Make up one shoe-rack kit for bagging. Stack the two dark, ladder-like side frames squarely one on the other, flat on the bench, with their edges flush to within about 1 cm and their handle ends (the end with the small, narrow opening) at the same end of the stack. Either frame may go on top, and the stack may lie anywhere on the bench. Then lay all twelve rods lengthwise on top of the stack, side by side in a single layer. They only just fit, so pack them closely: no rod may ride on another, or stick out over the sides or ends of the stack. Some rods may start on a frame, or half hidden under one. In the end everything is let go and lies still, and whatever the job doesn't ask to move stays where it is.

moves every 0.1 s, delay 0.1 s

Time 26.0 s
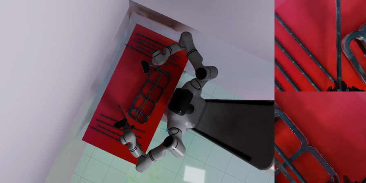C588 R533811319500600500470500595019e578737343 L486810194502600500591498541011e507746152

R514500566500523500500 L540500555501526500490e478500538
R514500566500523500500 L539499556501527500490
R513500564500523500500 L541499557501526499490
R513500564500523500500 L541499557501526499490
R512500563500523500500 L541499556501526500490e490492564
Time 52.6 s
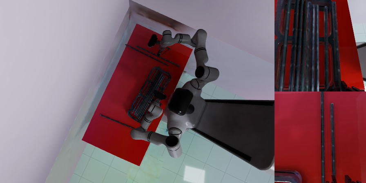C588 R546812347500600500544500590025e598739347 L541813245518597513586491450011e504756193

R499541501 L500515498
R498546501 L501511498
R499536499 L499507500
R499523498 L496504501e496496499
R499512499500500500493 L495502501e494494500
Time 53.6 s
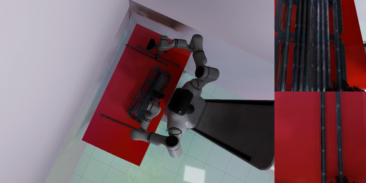C588 R545832348500600500544500590011e597748342 L539819246518598512586490450019e503756192

R500501500500500500489
hold
R500487500 L500494499
R500473500 L500487499
R497454498500497501490 L493482495500495500500
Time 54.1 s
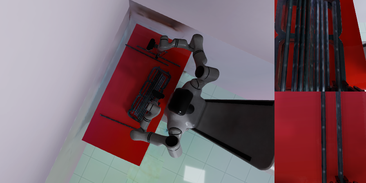C588 R546829347500600500544500590011e597747343 L539817246518597513586490450019e503756190

R496443493500495500490 L485480490500490501500
R490457482501489500490 L472489478500482502500
R486475473501483500490 L463498470500474502500
R483490461500478500490 L457502464499470502500
R479497455499475500490e470508491 L456502464500469501500
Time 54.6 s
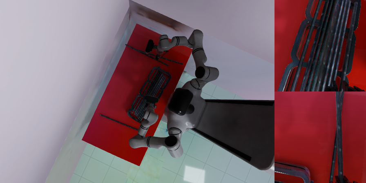C588 R541810338500600501526499597011e590739346 L527811238511598518597493479019e502754179

R476500449499472500490 L456502463500469501500
R475501446500471501490 L457502463499469502500
R474500444500471501490 L458502463499469502505
R474500445499471500490 L458501463499469501505
R474500445499470500490 L458501463499469501505
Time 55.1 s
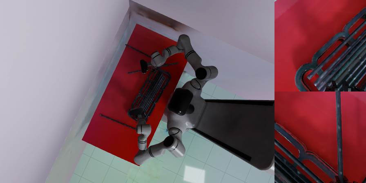C588 R529810312500600500474500597011e571742338 L504811220497598521594496534021e508753156

R474500444500471501490 L459502463499469501500e516502482
R474499444500471501490 L459502463498469501500e513503488
R474499444499470500490 L460502464498469500500
R476501446499473500490 L462501467499472500500
R479503448500476500490 L465501468498474501500
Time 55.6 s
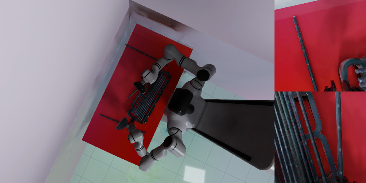C588 R516810284500600500428500569011e552739322 L481811202485598514561498579024e514752148

R483507459500482500490 L474501476498480501500
R486510467499488500490 L481500484499486500500
R493506484500495500490 L490499493500493500500
R498501494 L496498499
L499499502
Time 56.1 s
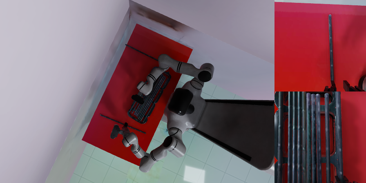C588 R509813268500600500414500550011e543738307 L471811193482598507537500593024e514751148

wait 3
R500508500 L498513501
R500515500 L496527501
R501514499 L499540499
R501510499 L500547498
R502506498 L503537498
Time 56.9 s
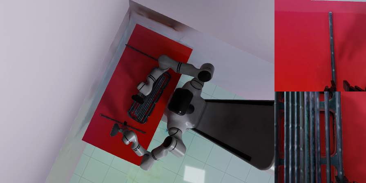C588 R509818268500600500414500551011e544740307 L469823194480598508538500593024e517755149

R504504497 L503524498
R505502496 L502513498500500500495
R506501496 L503508498500500499495
R504500498500500500514e499496503 L503504497500500499478
R502500499500500500507e499495503 L503503497500500499480
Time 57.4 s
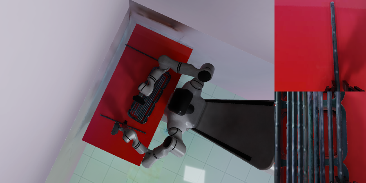C588 R512820267500600500414500551012e545741307 L469831194481598508538500593016e520758150

R498498499 L503502498500500499490
L502502497500499499490
L502502497500499500490
L502502497
R500493500 L502488498
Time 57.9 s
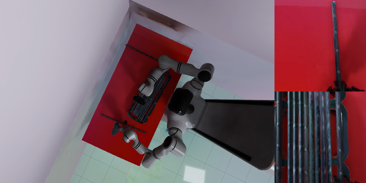C588 R512819267500600501414500551018e544740308 L469832194480598509538500592011e520758150

R500486500 L502474498
R500480509500504500500 L503455502500503500491
R502476519500509500500 L505442507500506500491e480484501
R504486539500519500500 L513457513501512501491e486490502
R506496553500526500500 L522476519502517500491
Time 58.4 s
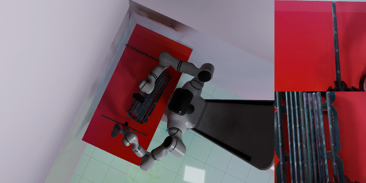C588 R512811272500600499420500560018e545737313 L473814195482598509543499590011e516753148

R508501563501530500500 L531490522502522498491
R507500563501530500500 L533496525502524499491
R508501564501530499504 L539500528502526498491
R508500563500531500500 L542501530502529498491
R509500563500532500500 L542499532502529498491
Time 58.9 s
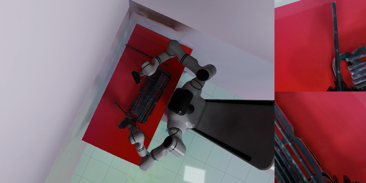C588 R516811302500600500462500593020e558738330 L490810207491598518577495564011e514753149

R509501564500532500500 L542499532502529497491
R508501563501531500500 L542499532502530497491
R509500562501531499500 L543499532502530497491
R508500558500529500505 L543499532502530497491
R507500555500527500505e511498507 L543499532501530497491
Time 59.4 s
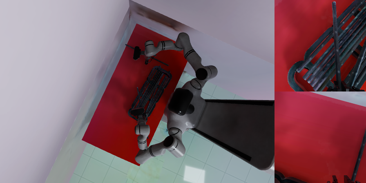C588 R520811334500600500519500598022e570736341 L513810222508597521598488515011e509755160

R506500541500520500500e505499503 L543498532500529497491
R506501527500514499500 L543498533501530497490e483496549
R502501513500507500500 L541499531501528498490e488495549
R500499505 L539500529500526498490
L533503525500520498491
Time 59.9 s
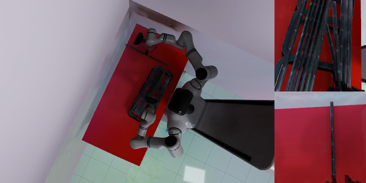C588 R522811350500600500544500590025e573735342 L535811237523597512592483465011e503755181

L528506521500513499491
L515504512500507500490
L505500505501503500490
hold
hold
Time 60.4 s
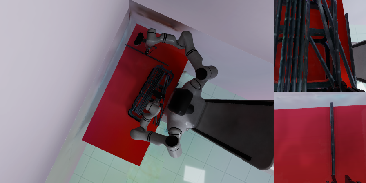C588 R522811350500600500544500590025e573735343 L544813243526596508585481451011e504756194

hold
hold
hold
hold
hold
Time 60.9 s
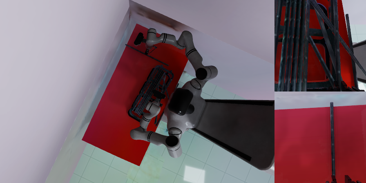C588 R522811350500600500544500590025e574735343 L544813243526596508585481451011e504756194

hold
R507500498501496501500
R515499495502491503500
R525499494502487504500
R530499494502485505500
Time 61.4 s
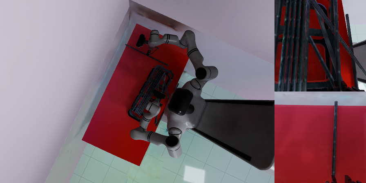C588 R525810348496600502535500593025e580736344 L544813243526596508585481451011e504756194

R532500494502484505500
R531500494501484506500
R531499494500484506500
R532499494501484506500
R531499493500484506500
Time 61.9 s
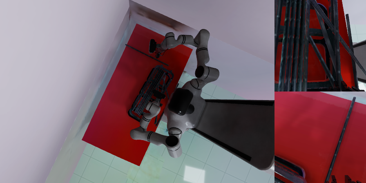C588 R541809344484599501504500600025e605738347 L544813243526596508585481450011e504756194

R532500492499484506500
R532500492499485506500
R532501490499485505500
R533502488499485505500
R534502486498485506500
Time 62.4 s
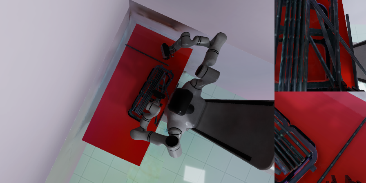C588 R556808338474596493472499596025e629736340 L544813243526596508585481450011e504756194

R534504484498486505500
R532505482498487505500e533500469
R520503487498492503500e520502478
R520504486498493503500
R525504483498487505500
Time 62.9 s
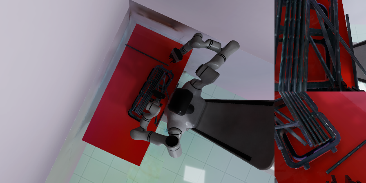C588 R571810331468594484449498586025e646734327 L544813243526596508585481450011e504756194

R523505485497492503500
R522505487498493503500
R526505483498488504500
R522504486497492502500
R519505483497492503500
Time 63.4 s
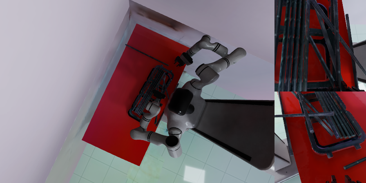C588 R583812323467591474432496573025e654733315 L544813243526596508585481450011e504756194

R521507478498488504500
R520507479497492502500
R514508477497493502500
R512511471498492503500
R508509477499495502500
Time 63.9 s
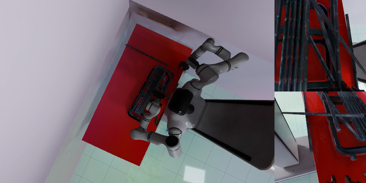C588 R592815312468588465420494559025e657733307 L544813243526596508585481450011e504756194

R503509477499496502500
R502511473499495502500
R501508480499497501500
R499507485500498501500
R499508483500497502500
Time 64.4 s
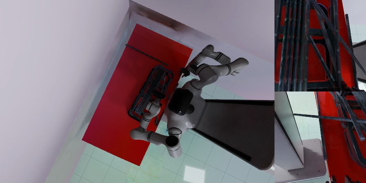C588 R595820300469586460415494553025e659735300 L544813243526596508585481450011e504756194

R500508481499497501500
R500506488
R499504491500498501500
R499504491
R499504492
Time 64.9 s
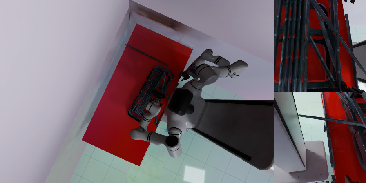C588 R595823293470586458413493549025e659737295 L544813243526596508585481450011e504756194

R499503493500499501500
R499503493
R499503493500499501500
R499503494
R499502496
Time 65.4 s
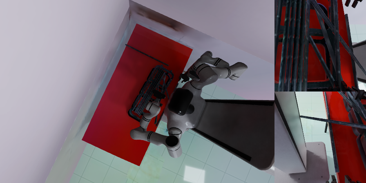C588 R595824289469585457412492548025e659737293 L544813243526596508585481450011e504756194

R499501498
hold
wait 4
R496503495500499500500
R492505490
R489505489
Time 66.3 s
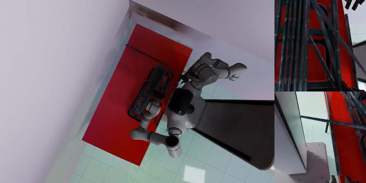C588 R594825287470585457412492547025e659738292 L544813243526596508585481450011e504756194

R490505490
R493504493
R494503495
R495503495
R495503495
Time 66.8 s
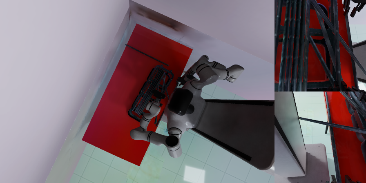C588 R590828282470585457412492547025e657742290 L544813243526596508585481450011e504756194

R496503496
R496504497
R497505497
R498504498
R499502499
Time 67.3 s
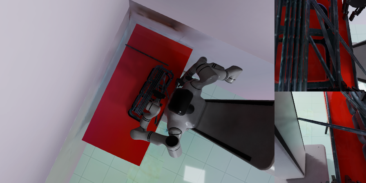C588 R589829280470585457412492547025e656744289 L544813243526596508585481450011e504756194

R500501500
hold
hold
R500502501
R500502500
R500502500
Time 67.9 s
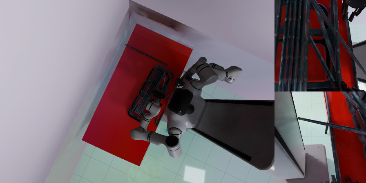C588 R589830280470585457412492547025e656744288 L544813243526596508585481450011e504756194

R500502500
R500503500
R500503500
R500502501
R500502500
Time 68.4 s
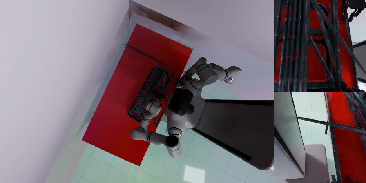C588 R589831280470585457412492547025e656745288 L544813243526596508585481450011e504756194

R500503500
R500500500
R500500500
hold
hold
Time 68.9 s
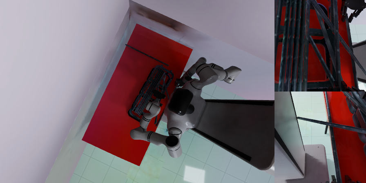C588 R588831280469585457412492547025e656745288 L544813243526596508585481450011e504756194

R500501500500499500489
R501501501500499500489
R501501501500499500478
R501501500500500500483
R500500500500500500489
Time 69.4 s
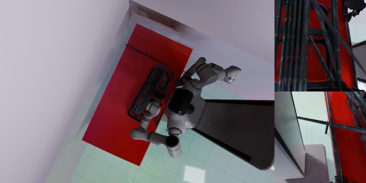C588 R588832280470585457412492546011e655745289 L544813243526596508585481450011e504756194

R500500500500500500489
R499500501500499500489
R497500502
R497500502
R497500502500499500490
R497500502
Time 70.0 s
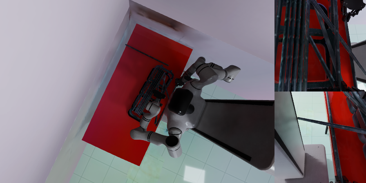C588 R587832280470585457411492545011e655746290 L544813243526596508585481450011e504756194

R497501502
R497501502500499500490
R497500502
R496500503500499500490
R496501503
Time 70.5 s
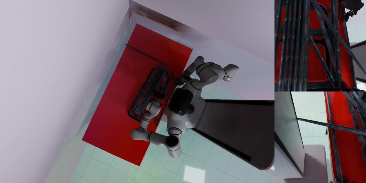C588 R585832281471585456410492544011e654748292 L544813243526596508585481450011e504756194

R498501502
hold
hold
hold
R500500501500500500514
R500500501500500500513
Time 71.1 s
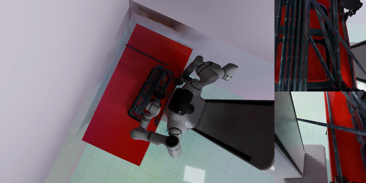C588 R585832281471585455410492543012e653748294 L544813243526596508585481450011e504756194

R501501501501500500511
R503502501
R503502501
R503503500
R503503500
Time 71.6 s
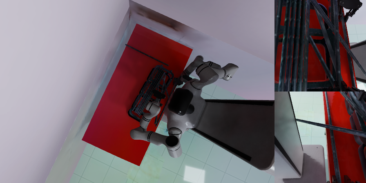C588 R584831282470584456410491543021e654748294 L544813243526596508585481450011e504756194

R507494506
R510486513
R510480515
R511479515
R509476521500496498500
R507474527500494497500
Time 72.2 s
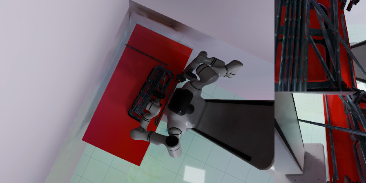C588 R588823289471585456410492543023e655742300 L544813243526596508585481450011e504756194

R502472533501491497500
R502472536501490495500
R496471537502488496500
R492471536502487496500
R481473530504486497500
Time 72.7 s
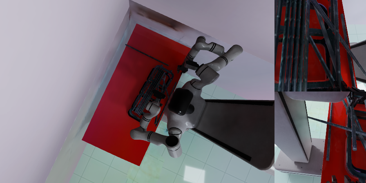C588 R588808306485587453404498527023e648734323 L544813243526596508585481450011e504756194

R472475524506485497500
R468480515505485499500
R467484511505486500500
R474489506504490500500
R473489506504490501500
